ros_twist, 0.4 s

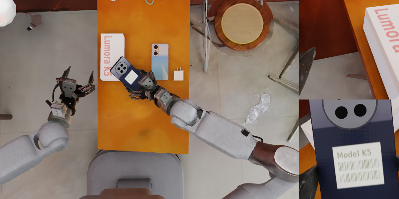R 495 -16 82, 51 65 -56, 77 -64 -4, 78. L 521 171 137, 85 -19 -49, -22 -98 0, 88. Camera 338 -90 1254, 6 0 -100, -1 -100 0

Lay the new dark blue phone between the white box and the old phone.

right_twist: {linear: {x: 0.053, y: -0.028, z: 0.001}, angular: {x: -0.08, y: 0.32, z: -0.62}}
right_gripper: {position: 0.037}
left_twist: {linear: {x: 0.000, y: 0.000, z: 0.000}, angular: {x: 0.00, y: 0.00, z: 0.00}}
left_gripper: {position: 0.088}
